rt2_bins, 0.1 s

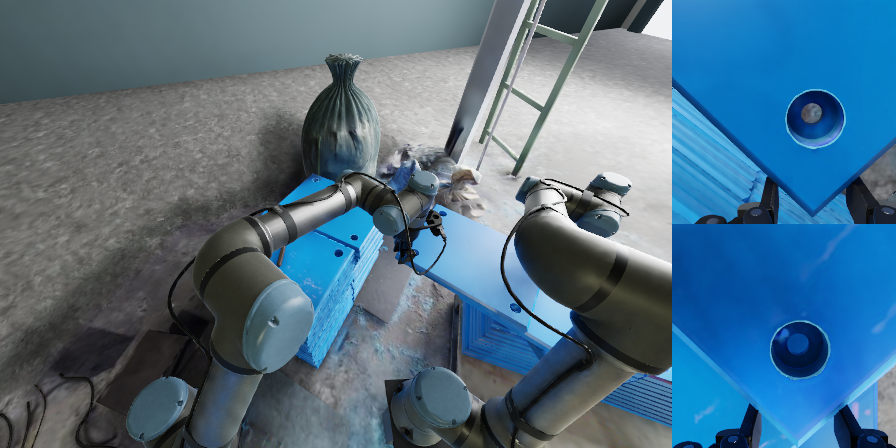R 399 -798 487, -2 3 -100, 99 10 -1, 51. L 410 -301 497, -1 0 -100, -99 -11 1, 47. Camera -126 -62 1236, 68 -3 -73, -4 -100 1

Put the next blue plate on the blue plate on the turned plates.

0 125 124 128 128 128 128 196 126 124 128 128 128 128 214
